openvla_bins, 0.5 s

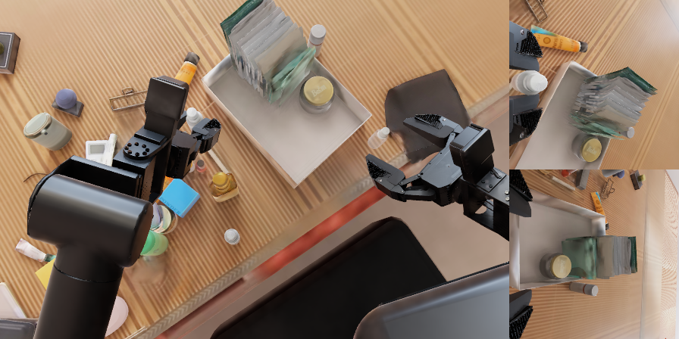R 220 -57 817, -57 -49 67, 74 -66 14, 82. L -102 -87 817, 22 -43 88, 94 33 -7, 27. Camera 1003, 0 -19 -98

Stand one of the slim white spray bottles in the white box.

128 128 128 128 128 128 255 172 98 155 128 133 157 0
